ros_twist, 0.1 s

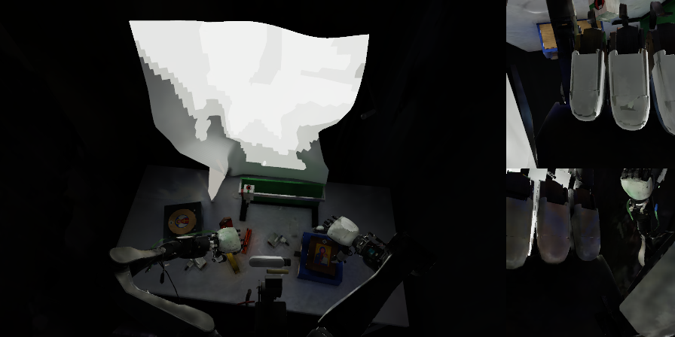R 310 -235 187, -18 70 -69, -83 -49 -28, 96, tips 38 133 71, 41 7 80, 26 76 7, 41 75 -8, 54 72 -21. L 314 126 69, -54 -27 -79, 46 -89 -1, 28, tips 45 -97 67, 45 -43 70, 25 -71 7, 30 -78 -18, 50 -69 -22. Camera -93 22 1288, 56 0 -83, -2 -100 -2

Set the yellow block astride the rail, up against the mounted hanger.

right_twist: {linear: {x: 0.000, y: 0.000, z: 0.000}, angular: {x: 0.00, y: 0.00, z: 0.00}}
right_gripper: {position: 0.096}
right_thumb: {thumb_x: 0.000, thumb_y: 0.000, thumb_z: 0.000}
right_index: {index_x: 0.000, index_y: 0.000, index_z: 0.000}
right_middle: {middle_x: 0.000, middle_y: 0.000, middle_z: 0.000}
right_ring: {ring_x: 0.000, ring_y: 0.000, ring_z: 0.000}
right_little: {little_x: 0.000, little_y: 0.000, little_z: 0.000}
left_twist: {linear: {x: -0.002, y: 0.002, z: -0.075}, angular: {x: 0.00, y: -0.02, z: 0.01}}
left_gripper: {position: 0.035}
left_thumb: {thumb_x: 0.000, thumb_y: 0.000, thumb_z: 0.000}
left_index: {index_x: 0.000, index_y: 0.000, index_z: 0.000}
left_middle: {middle_x: 0.000, middle_y: 0.000, middle_z: 0.000}
left_ring: {ring_x: 0.000, ring_y: 0.000, ring_z: 0.000}
left_little: {little_x: 0.000, little_y: 0.000, little_z: 0.000}
